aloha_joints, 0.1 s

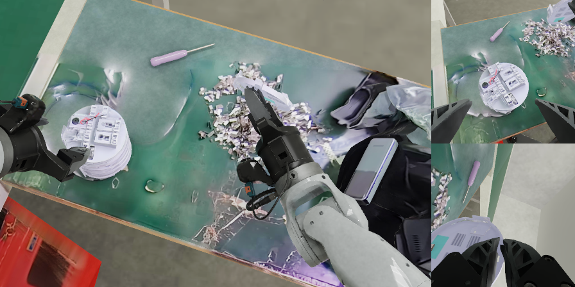R joints -52 -56 20 -83 -56 18 -10, 583 -12 137, 85 53 -5, -14 31 94, 8. L joints 28 -8 -17 -113 -83 44 1, 457 266 164, 52 -30 -80, -49 -87 1, 77. Camera 101 -13 1062, 38 5 -92, 13 -99 0
[0.484, -0.135, -0.297, -1.967, -1.441, 0.765, 0.024, 0.98, -0.904, -0.978, 0.348, -1.451, -0.972, 0.320, -0.175, 0.10]

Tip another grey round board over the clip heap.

[0.484, -0.135, -0.297, -1.967, -1.441, 0.765, 0.024, 1.00, -0.875, -0.959, 0.247, -1.457, -1.190, 0.413, -0.165, 0.00]
